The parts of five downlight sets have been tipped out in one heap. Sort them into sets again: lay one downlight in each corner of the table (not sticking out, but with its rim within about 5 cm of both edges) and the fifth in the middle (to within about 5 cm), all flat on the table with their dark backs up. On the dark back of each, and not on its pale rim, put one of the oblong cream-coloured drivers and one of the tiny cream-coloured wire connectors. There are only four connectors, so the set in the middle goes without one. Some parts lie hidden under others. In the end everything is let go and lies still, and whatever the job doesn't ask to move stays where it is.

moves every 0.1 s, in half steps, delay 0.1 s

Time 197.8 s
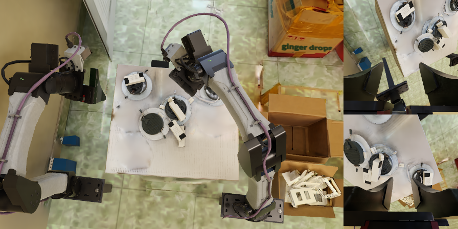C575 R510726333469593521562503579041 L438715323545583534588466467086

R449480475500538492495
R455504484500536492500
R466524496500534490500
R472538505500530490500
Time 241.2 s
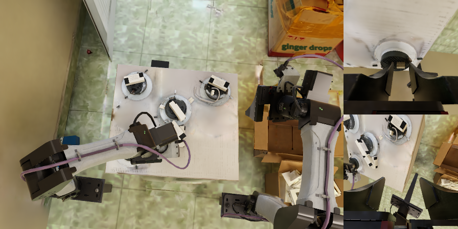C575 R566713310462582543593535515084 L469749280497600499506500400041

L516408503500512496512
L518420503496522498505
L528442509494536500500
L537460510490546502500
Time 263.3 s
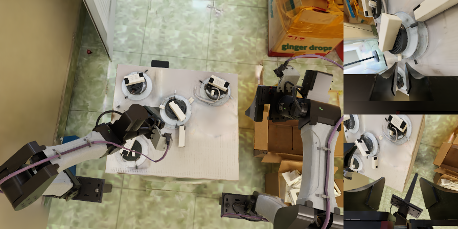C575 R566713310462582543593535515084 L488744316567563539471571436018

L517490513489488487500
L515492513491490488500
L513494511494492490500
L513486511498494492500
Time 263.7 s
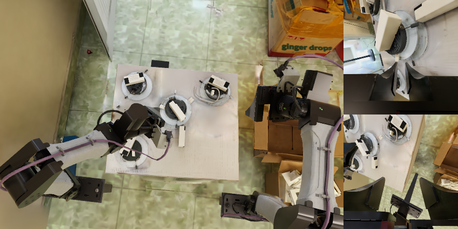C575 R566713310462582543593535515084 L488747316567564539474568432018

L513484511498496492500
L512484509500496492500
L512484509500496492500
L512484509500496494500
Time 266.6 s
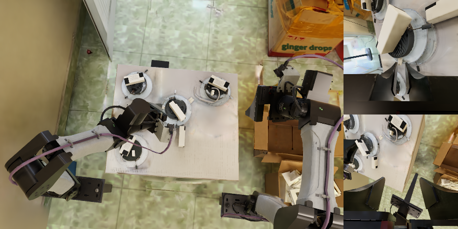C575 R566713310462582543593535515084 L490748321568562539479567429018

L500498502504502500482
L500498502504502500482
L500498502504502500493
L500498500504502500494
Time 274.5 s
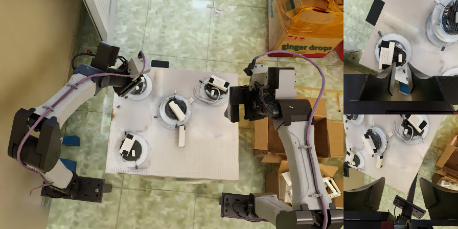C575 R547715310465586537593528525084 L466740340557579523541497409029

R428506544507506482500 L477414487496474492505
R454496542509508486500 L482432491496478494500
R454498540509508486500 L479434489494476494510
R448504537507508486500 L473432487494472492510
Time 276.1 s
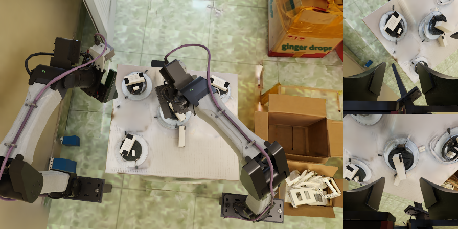C575 R505732316486596526594504535084 L447717328551581530578472444076

R487532519508504492500 L461452478490466498509
R493528518508504494500 L461462478490468498506
R495522516508504496500 L471464483496476498500
R498524510506504494500 L477470489500480500500
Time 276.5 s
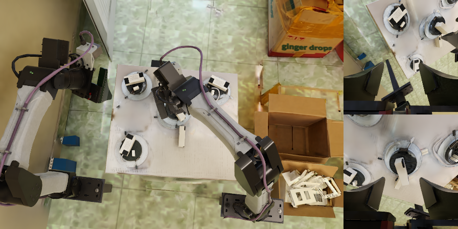C575 R503734317487595527594503535084 L442715325548582530584467456085

R502524506504504492500 L484476491500484500500
R504526502504504492500 L484482491500484500500
R504528502502504492500 L483488489500486500500
R506528500502504492500 L481492487498486500500
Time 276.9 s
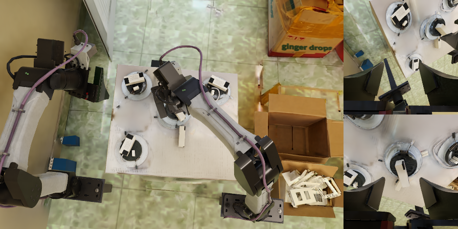C575 R503735318487595528594503535084 L440715325547582531585466461085

R504524502502504492500 L483496485498486500500
R504524500502502492500 L487494489500488500500
R504522502502502492500 L494490490500490500500
R504522502502502492500 L496484492504492500500
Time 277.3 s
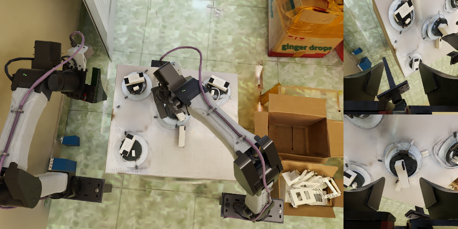C575 R503736318487595528594503535084 L439717324546583530587465465085

R504522502502502492500 L496482494504494502500
R504522502502502492500 L496482494504494502500
R504522502502502492500 L496482496504494502500
R504522500502502492500 L496482496504494502500
R504522500502502492500 L496482496504494502500
R504518500502502492500 L496482494504494502500
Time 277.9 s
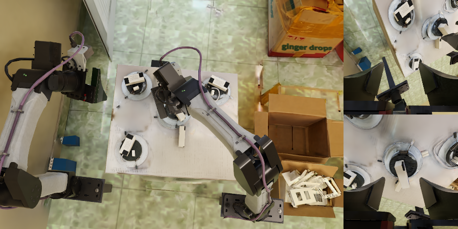C575 R503737318488595528594502535084 L439717324546583530587465465085

R504514502502502494500 L496482494504494502500
R504512502502504494500 L496484496504494502500
R504512502502502494500 L496486496504494502500
R504512502502502494500 L496488496502494502500
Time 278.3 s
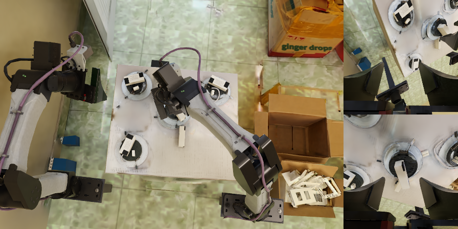C575 R503737318488595528594502535084 L439716324547583531587464465085

R504512502502502494500 L496488496504496502500
R504512502502502494500 L496488496
R504512502502502494500 L496488496
R502510502 L496488496
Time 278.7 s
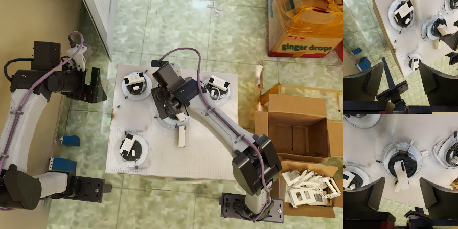C575 R503737318489595528594500535084 L439716324547583531587464465085

R502508500 L496490496
L496492496
L496496498
L496502498
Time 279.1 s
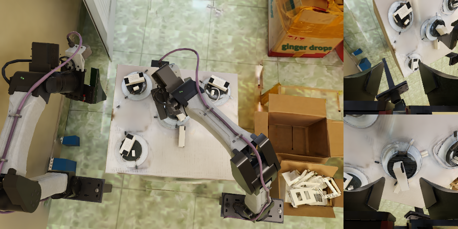C575 R503738318491595529594499534084 L439714324547582533587465465085

L496502498
L496502498
L496502498
L496502498
R500506498500506500500 L496502498
R498514498500510500500 L496502498
R498524498500510500500
R498530500500508500500
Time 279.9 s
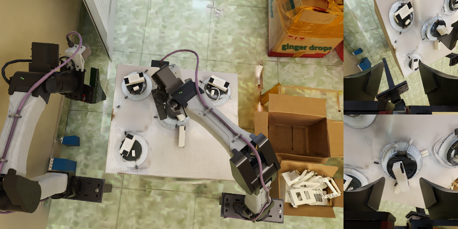C575 R503740317492595529595499531084 L439714324546582534587466466085

R498532508
R499528516
R492512534506502504500
R488500547508502506500
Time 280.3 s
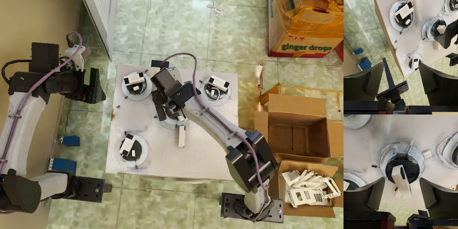C575 R503745318493596528596498530084 L438714324545582534588466466085

R490494549508502506500
R490488549508500506500
R494484544508500506500
R498486538506500506500
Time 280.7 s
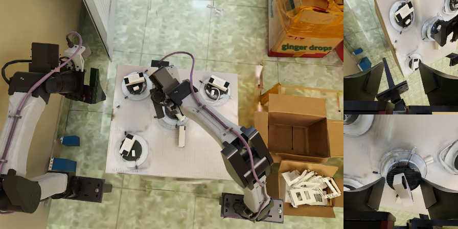C575 R501747321492595530596499529084 L438714323545583534588466466085

R497486530504500504460
R499486524504498504460
R497484522504498504460
R497484522504498504460
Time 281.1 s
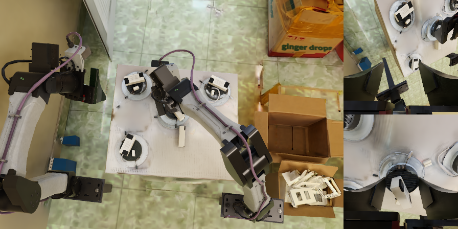C575 R501747322492595530596499528076 L438714323545583534588466466085

R497484520504498504460
R505472512500498500490
R512458501496498498490
R518424497500500500490
R520396493504502504490
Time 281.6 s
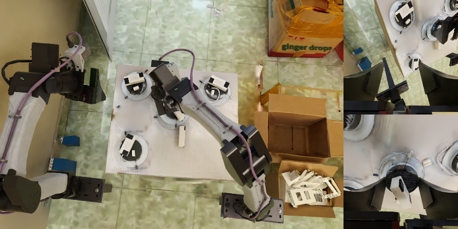C575 R501745322493596529596498528076 L438714323545583534588466466085

R539406474504508504490
R554412457506514506490
R558428453506518506490
R565454447508522506490
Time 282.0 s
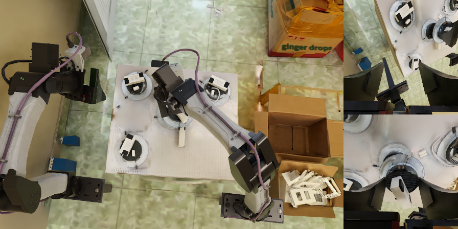C575 R507738316494596529597498525076 L438714323545583534588466466085

R568476449510526507490
R556480459510524507490
R549474470514524509490
R543472476517524513490
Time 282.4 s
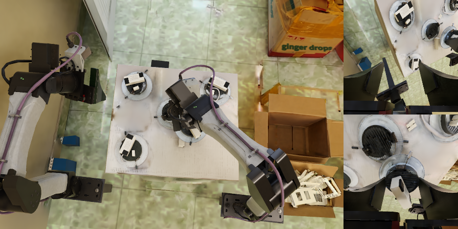C575 R516740305499596528599497516076 L438714323545583534588466466085

R552480463517524511490
R558482457514524509490
R556484459514526509490
R552484461512526509490
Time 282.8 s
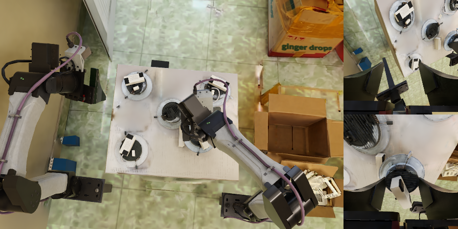C575 R525742295500595530600498506076 L438714323545583534588466466085

R554492459512526507490
R550496461512524507490
R546500466510522507490
R535504478510518507490
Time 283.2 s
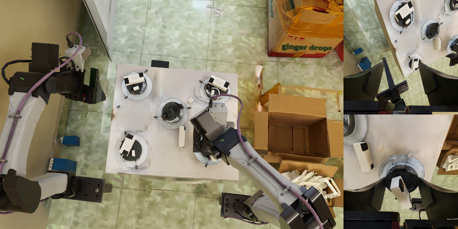C575 R533744286503595531600498497076 L438714323545583534588466466085

R524508493510514507490
R514508499510512505490
R506500508510510505490
R501496512510506505490
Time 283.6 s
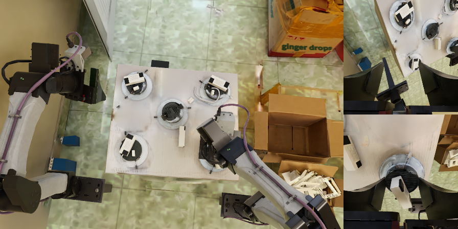C575 R538749282505595530600498490076 L438714323545583534588466466085

R497496514510504505490
R497498512508502504490
R498502510506502504490
R498498510506502502490
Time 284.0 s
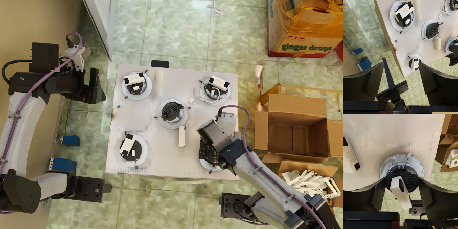C575 R538750282504595532599499490076 L438714323545583534588466466085

R498502506504500502490
R496504504
R496504504
R496500504
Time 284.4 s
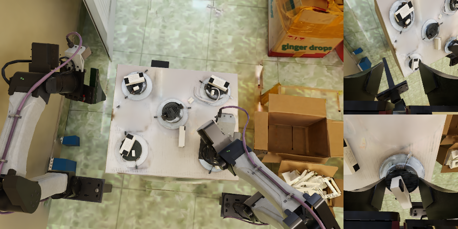C575 R538752282504595532599499490076 L438714323545583534588466466085

R496494506
R496492508
R498492506
R498492506
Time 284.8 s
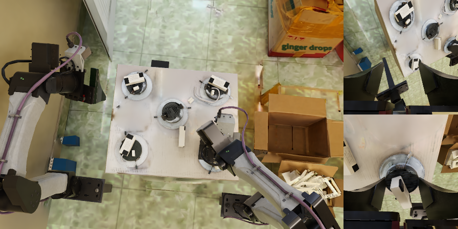C575 R537752282504594533599499490076 L438714323545583534588466466085

R498492506
R498492506
R498492506
R498492506
R498492506
R498492504
R498492504
R498492504
R498492504
R496492504
R498492504
R496492504
R496492504
R496492504
R496492504
R496492504
R496494504
R498494504
R498496502
R498496502
R500498508500500498490
R503502512
R505506514498500496490
R505510514
R505512512
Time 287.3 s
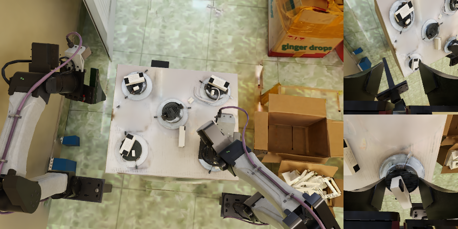C575 R537752282505594533599499489076 L438714323545583534588466466085

R504512510498500496490
R504510508498498498514
R504508506496498496513
R504508506496498496512
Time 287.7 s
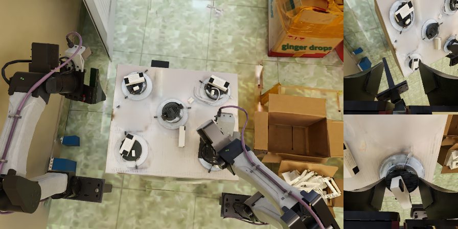C575 R537753283505594533599499489086 L438714323545583534588466466085

R504508504
R504508504
R504506504
R504506504
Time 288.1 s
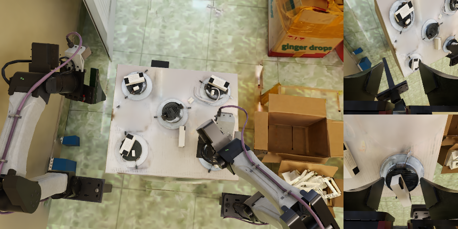C575 R537753283505594533599499489087 L438714323545583534588466466085

R504482504
R504458504498498498500
R506438504498500498500
R512430499496502498500
R507444514484514499500
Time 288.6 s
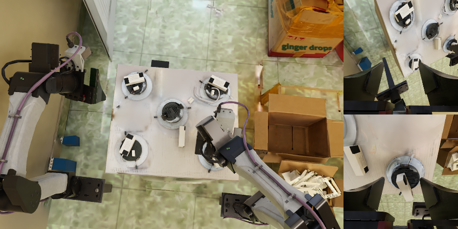C575 R535744287502593537599503489087 L438714323545583534588466466085

R499464528472524499500
R486488543464530504487
R474508545462532508487
R474514531465528512491
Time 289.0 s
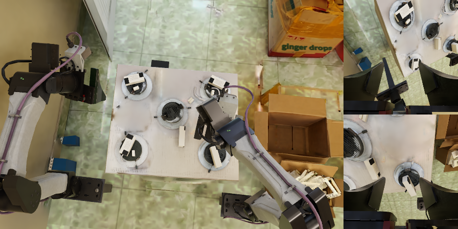C575 R533737298506595531597502475075 L438714323545583534588466466085

R472514535467530512486
R470514544469532514486
R472516543471530511492
R472518543469532512487
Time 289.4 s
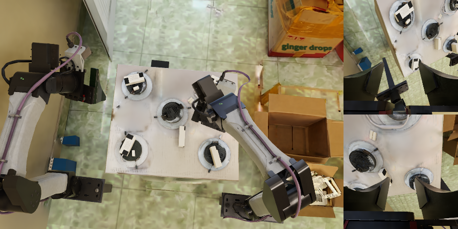C575 R528737310505597523592505461061 L438714323545583534588466466085

R472518543467534512487
R474518539469532512492
R476522539467532512488
R476524535465534512488
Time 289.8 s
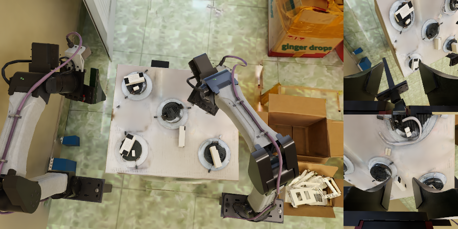C575 R524737322503598517585507447044 L438714323545583534588466466085

R476526533464532510493
R479536525464530510500
R485542511464528508500
R488544505466524508500
